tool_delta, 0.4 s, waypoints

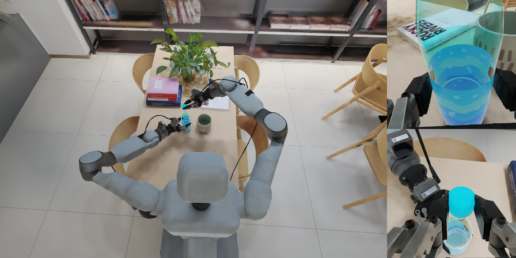R -72 1030 774, -82 57 -6, -7 0 100, 29. L -61 1196 780, 68 37 63, 68 0 -74, 58. Camera 1271, -1 86 51, 100 2 0

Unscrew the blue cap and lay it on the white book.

R504501497500500500471 L500500500500500500459
